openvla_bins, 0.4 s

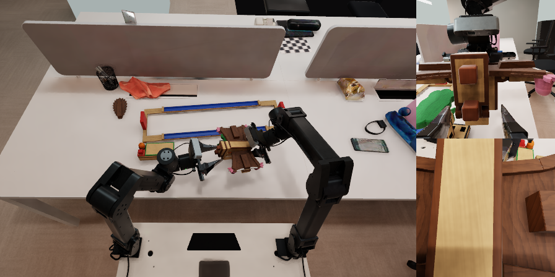R 135 49 860, -81 44 39, -24 -85 47, 31. L 33 59 823, 97 -23 7, 23 84 -49, 52. Camera 915, 2 -53 -85

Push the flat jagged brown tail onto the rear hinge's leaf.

127 128 127 128 126 129 0 99 106 137 120 117 113 156
